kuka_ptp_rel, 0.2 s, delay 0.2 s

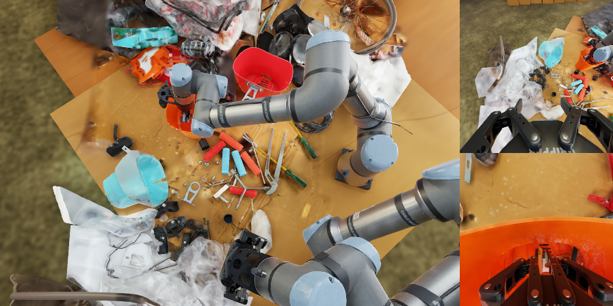R joints -79 -130 -82 -56 93 -3, 729 -206 40, 4 5 -100, 23 -97 -4, 20. L joints -45 -53 -111 -85 70 43, 375 270 434, 49 0 -87, -4 -100 -2, 88. Camera 380 249 1213, 10 -29 -95, -95 -32 0

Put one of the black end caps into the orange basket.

R: PTP_REL {A1 0.02, A2 2.61, A3 2.40, A4 -5.07, A5 0.01, A6 0.06}
R: GRIP(23.7)
